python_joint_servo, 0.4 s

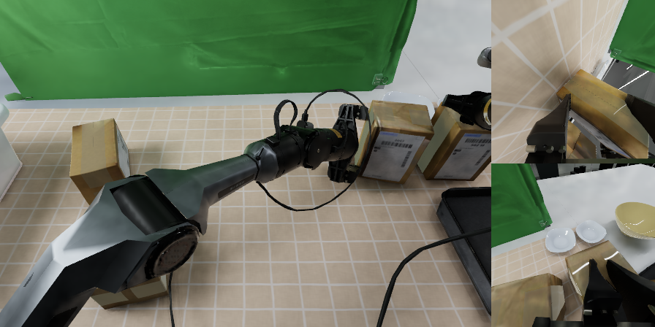R joints -11 98 -62 -65 15 77, 460 -419 154, 71 -36 -60, -45 -89 0, 22. L joints -46 148 -126 -18 13 -92, 464 -219 73, 54 -67 -52, 60 -13 79, 94. Camera 14 1 519, 67 2 -75, 0 -100 -2
right.servo_j([-0.190, 1.716, -1.079, -1.126, 0.268, 1.340])
right.gripper.move(0.022)
left.servo_j([-0.798, 2.591, -2.192, -0.319, 0.219, -1.608])
left.gripper.move(0.094)

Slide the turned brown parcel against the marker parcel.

left.servo_j([-0.836, 2.759, -2.432, -0.353, 0.115, -1.586])
left.gripper.move(0.093)
